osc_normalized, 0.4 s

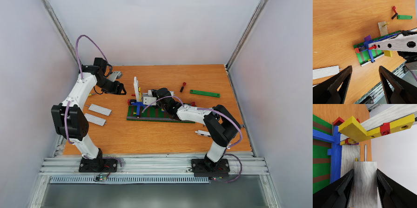R 380 10 149, 77 46 -45, 52 -4 85, 45. L 363 196 194, 18 -45 -87, -37 -86 37, 60. Camera -173 -9 944, 52 0 -85, 0 -100 0

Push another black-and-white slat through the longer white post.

[-0.001, 0.036, 0.001, 0.001, 0.001, 0.006, 0.26, 0.000, 0.000, 0.000, 0.000, 0.000, 0.000, -0.31]
